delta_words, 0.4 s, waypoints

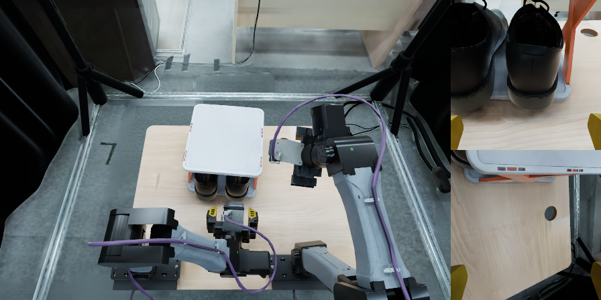R 196 626 348, -14 89 44, 12 -43 89, 93. L 29 797 258, 6 35 93, 100 -2 -6, 92. Camera 892, 1 86 51, 100 -1 0

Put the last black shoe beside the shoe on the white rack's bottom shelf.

R right 0 open 1 L right 6 down 4 near 14 tipnear 4 cw 1 tipright 2 open 1
